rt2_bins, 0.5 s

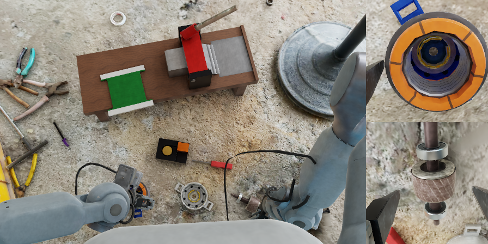R 180 -217 52, 11 18 -98, -86 50 0, 74. L 224 148 81, 16 -7 -98, -38 -93 1, 100. Camera 104 7 1197, 29 -2 -96, -5 -100 0

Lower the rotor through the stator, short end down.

0 129 128 114 128 128 130 67 128 128 149 127 128 128 1
